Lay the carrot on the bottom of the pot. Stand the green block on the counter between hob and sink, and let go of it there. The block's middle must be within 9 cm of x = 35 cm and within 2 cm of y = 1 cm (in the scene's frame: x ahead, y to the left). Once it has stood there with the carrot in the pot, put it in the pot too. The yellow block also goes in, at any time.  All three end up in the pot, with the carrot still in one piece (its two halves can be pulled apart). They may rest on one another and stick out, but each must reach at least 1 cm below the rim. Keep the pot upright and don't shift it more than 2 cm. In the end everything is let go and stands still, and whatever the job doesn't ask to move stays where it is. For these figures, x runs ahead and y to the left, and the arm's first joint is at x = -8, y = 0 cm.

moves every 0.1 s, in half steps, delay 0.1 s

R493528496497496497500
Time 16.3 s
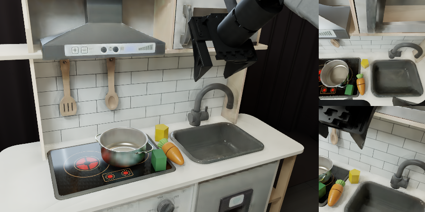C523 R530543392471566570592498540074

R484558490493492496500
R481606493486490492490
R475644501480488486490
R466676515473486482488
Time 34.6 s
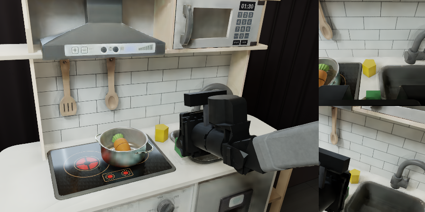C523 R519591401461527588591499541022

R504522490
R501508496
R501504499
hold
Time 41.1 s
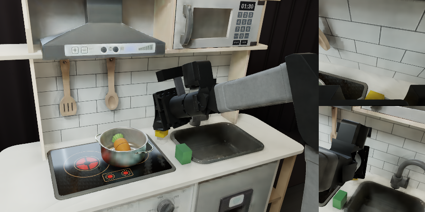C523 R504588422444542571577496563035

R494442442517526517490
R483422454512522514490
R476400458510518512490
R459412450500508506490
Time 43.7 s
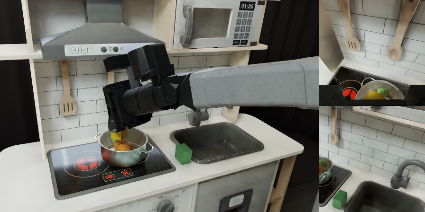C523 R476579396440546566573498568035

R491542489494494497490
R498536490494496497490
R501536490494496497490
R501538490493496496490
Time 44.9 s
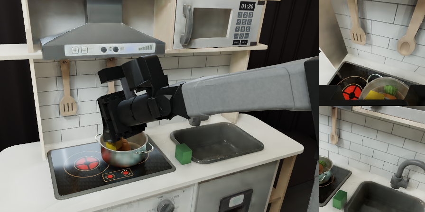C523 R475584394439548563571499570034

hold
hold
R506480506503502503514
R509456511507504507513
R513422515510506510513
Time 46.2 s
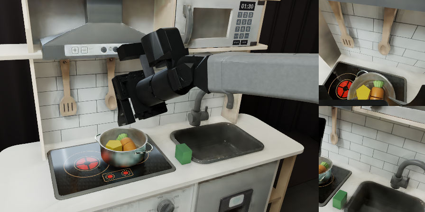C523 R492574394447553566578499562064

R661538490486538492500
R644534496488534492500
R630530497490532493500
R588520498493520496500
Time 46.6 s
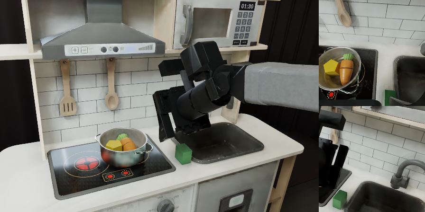C523 R514582393463563568587499549062

R552514497496512499500
R524500498
R514492497
R511484500
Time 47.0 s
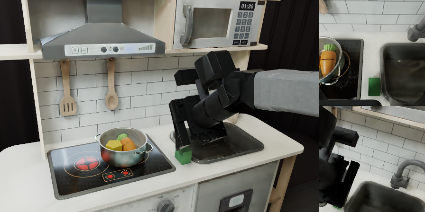C523 R522587392469567567590499543062

R510480501506502503500
R510480501506502503500
R510480501506502503500
R507484501
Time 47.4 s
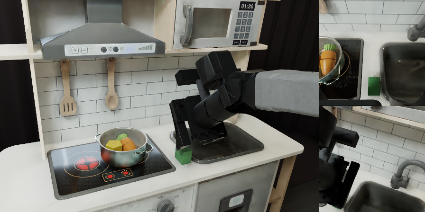C523 R523587392469567568591499542062

R504492501
hold
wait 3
R495532514496502499500
R491566530493502496500
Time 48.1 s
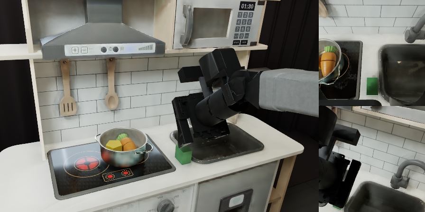C523 R523585393468565569591499542062

R488582536491502495500
R488586530490500496500
R491550521496500499500
R492522517501500501500
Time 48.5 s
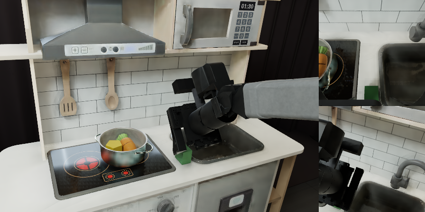C523 R521594398469566569591499541062

R495512509
R497516503
R499518499
R499516501
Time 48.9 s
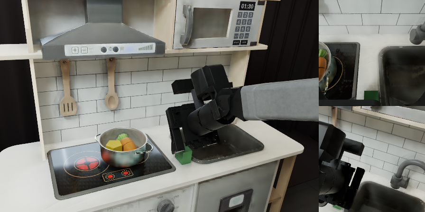C523 R521594399469564570591499541062

R499516501
R499516501
R499512499
R499506499
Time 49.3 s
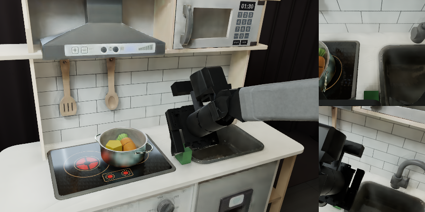C523 R521596399469565569591499541062

R499500501
hold
R499500501500500500460
R499498501500500500460
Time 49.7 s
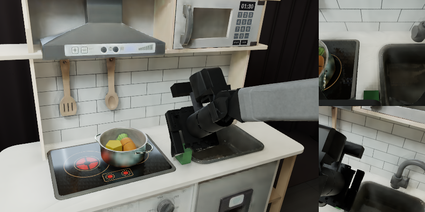C523 R521597400469566569591499541047

R499498501500500500460
R499498501500500500474
R500498500501500499478
R500498500501500499478
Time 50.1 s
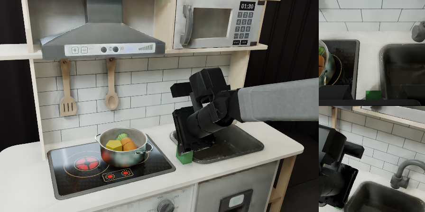C523 R520597400469566569591500542022

R500498500500500500478
R484436502509498505490
R468374502519496512490
R448360508520498514490
R430360513522498515490
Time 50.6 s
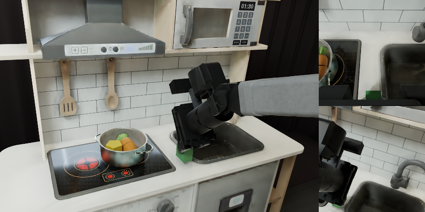C523 R519592399468566568590499543022

R449412507513502510490
R473462505504508504490
R492490503500508500490
R494490503501508501490
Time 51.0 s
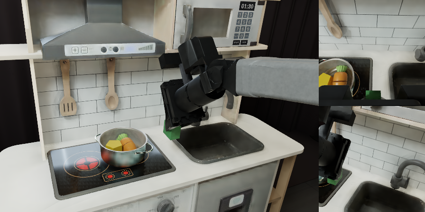C523 R511580400465561571590500545022

R493478504504506504490
R493476504504504504490
R493476504504502504490
R493476504504502504490
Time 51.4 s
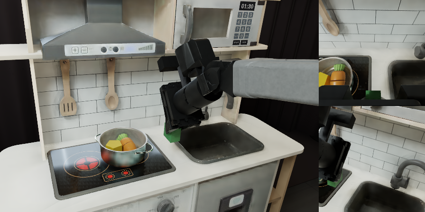C523 R511581400467562571590499543022

R494478503504502504490
R496486502
R497492500
R500494500
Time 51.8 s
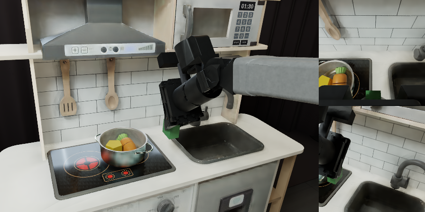C523 R511579400467560572591500542022

R500494500
hold
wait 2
R470482499504498504490
R438466499509496505490
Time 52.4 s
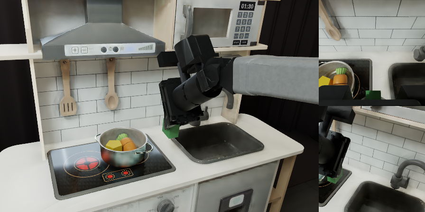C523 R510578400466560573591500542022

R404470500512496508490
R393488503513500507490
R425550500507506501490
R460596498503510494490
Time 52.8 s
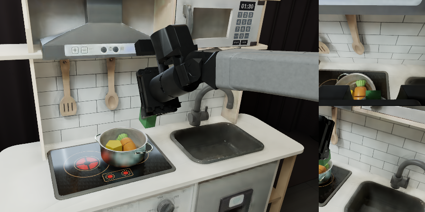C523 R494572400459551576588501547022

R494604500500512492490
R507608501497510489490
R507574504500508494490
R504544504500504497490
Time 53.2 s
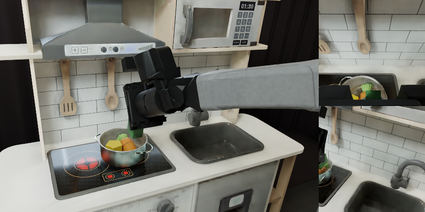C523 R489580401462546580590500543022

R506536500
R506538497497500494490
R507540496496500493490
R508542494494500492490
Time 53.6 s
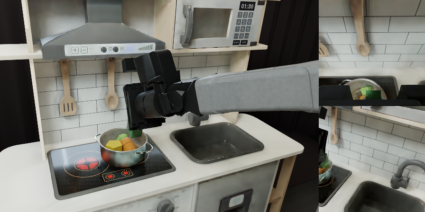C523 R488579402462543582591501542022

R510544493493500493490
R510544493493500493490
R508538494494500494490
R504524498
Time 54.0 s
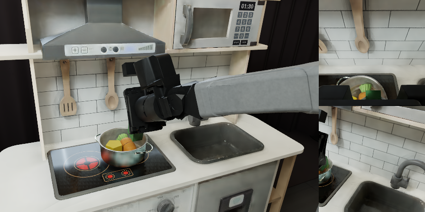C523 R489583401463545581591500542022

R501510501
hold
hold
hold
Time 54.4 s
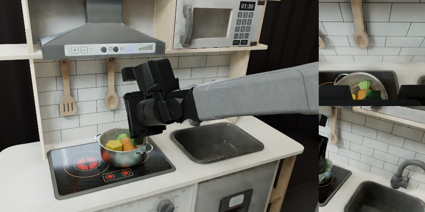C523 R489585401463547580591499542022

R499480501503500503514
R497458503506500506513
R496424502509500508512
R494392503513500512500
R494366500513500515500
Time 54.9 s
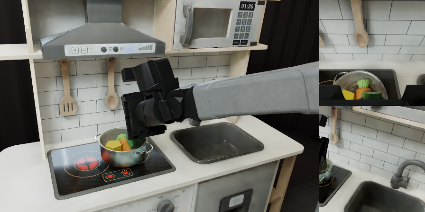C523 R490584401464548580591499542034

R497356494513500515500
R504376476506500511513
R506400462500498506513
R513444437490498499533
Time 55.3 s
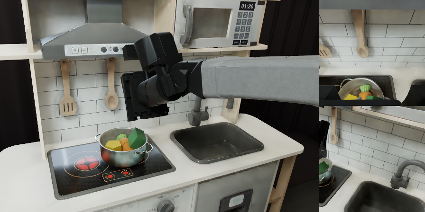C523 R490573399463549579591499542045

R515474423483500495525
R514486430484502496514
R507480449490504502500
R502466474497506509500
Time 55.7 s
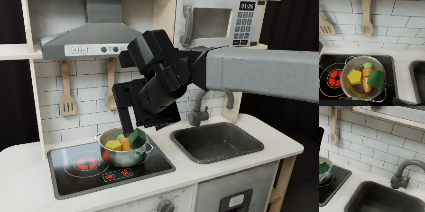C523 R494577387468563571590496544074

R501456487503506511500
R498450496507504513500
R499450499509502511500
R499450499507500510500
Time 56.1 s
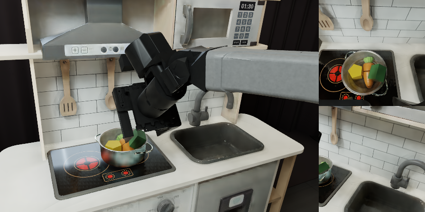C523 R494578385470565569591497542074

R497452497507500510500
R497456497509500508500
R499470499506500506500
R500488500
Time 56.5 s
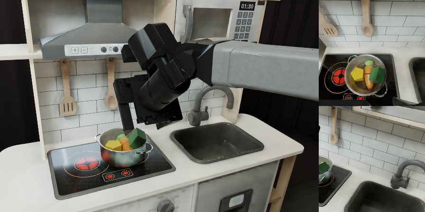C523 R494572384467562571591499542074

hold
R501506501
R500506503
R499506501
R499506501
R500506500
R499506501
R499504501
R499504501
R499504501
R499504501
hold
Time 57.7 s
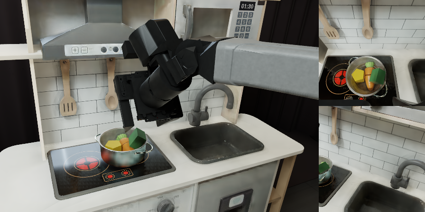C523 R494571384467561572591499542074

hold
hold
hold
hold
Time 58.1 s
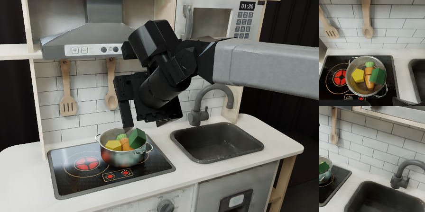C523 R494572385467562572591499542074

hold
hold
hold
hold
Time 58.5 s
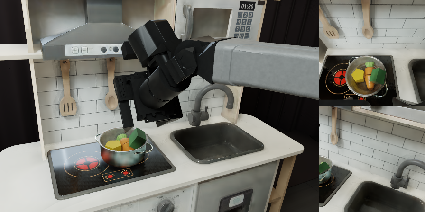C523 R494572385467562572591499542074

done
